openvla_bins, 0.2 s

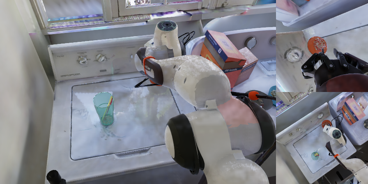R 111 -76 1046, 3 46 89, -8 88 -46, 46. Camera 804, 0 -68 -73

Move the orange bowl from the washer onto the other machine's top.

128 128 128 128 128 128 134
